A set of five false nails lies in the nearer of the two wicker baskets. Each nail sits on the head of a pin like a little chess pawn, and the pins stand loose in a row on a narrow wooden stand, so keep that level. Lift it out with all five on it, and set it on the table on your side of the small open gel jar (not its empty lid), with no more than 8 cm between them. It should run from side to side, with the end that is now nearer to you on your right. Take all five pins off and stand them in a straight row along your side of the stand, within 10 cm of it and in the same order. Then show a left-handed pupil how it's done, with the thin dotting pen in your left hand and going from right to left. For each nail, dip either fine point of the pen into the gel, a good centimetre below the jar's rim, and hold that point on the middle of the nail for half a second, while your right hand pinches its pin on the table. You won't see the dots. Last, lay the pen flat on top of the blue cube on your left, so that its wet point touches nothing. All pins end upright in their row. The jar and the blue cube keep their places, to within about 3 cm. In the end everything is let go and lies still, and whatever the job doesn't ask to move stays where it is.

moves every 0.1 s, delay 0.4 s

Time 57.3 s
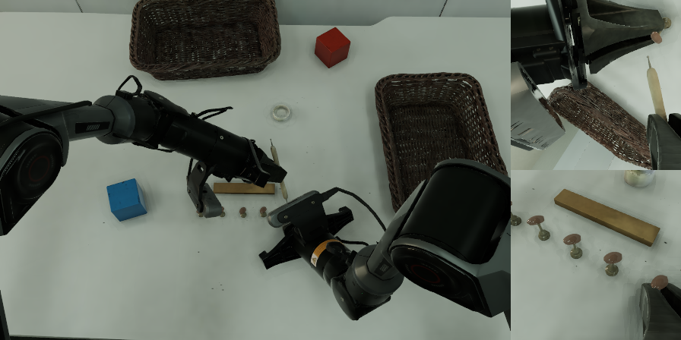C563 R509687320461563567586499551007 L507667329576565496457555572007

hold
L500502499501502500493
L500505499503503500493
L499507498504504500493
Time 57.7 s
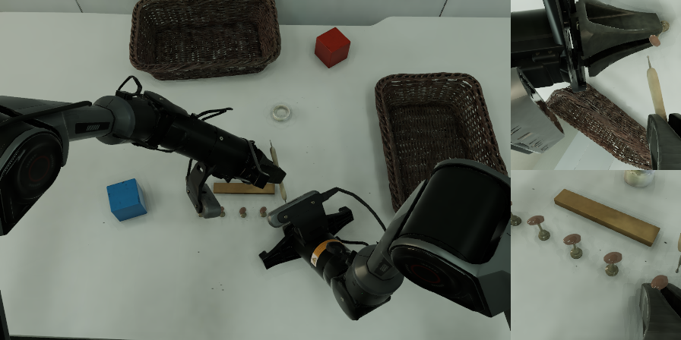C563 R509687320461563567586499551007 L507667328575565496457554572007

L499509497503505501493
L500509498501503501493
L500508498
L500505500
L500503501
L501502500
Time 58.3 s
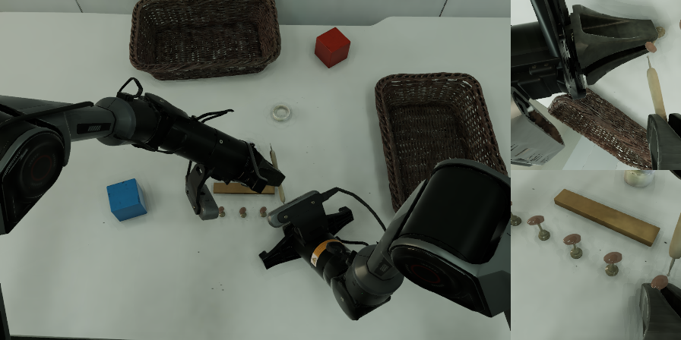C563 R509687320461563567586499551007 L506669327575566494459552575007

hold
hold
hold
hold
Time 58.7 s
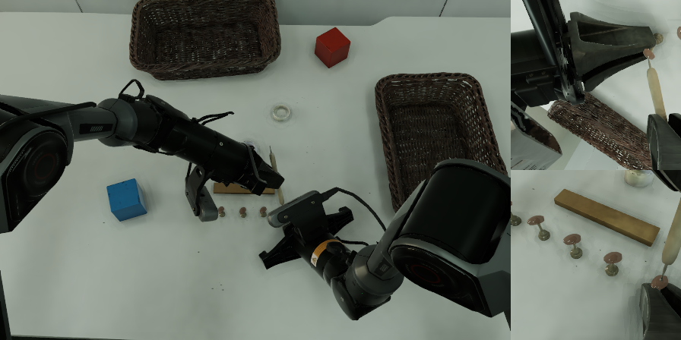C563 R509687320461563567586499551007 L506670327574566494460552575007

hold
hold
hold
hold
hold
